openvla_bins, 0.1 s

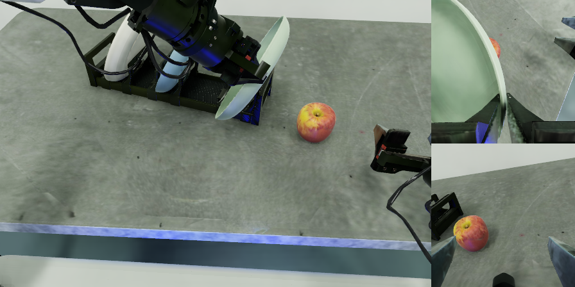R 283 -11 514, -9 -50 86, 98 13 18, 88. L 57 -94 480, 67 28 69, 50 51 -70, 5. Camera 474, 2 -71 -70

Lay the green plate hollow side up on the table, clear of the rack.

128 128 128 128 128 128 255 126 135 124 130 117 135 0
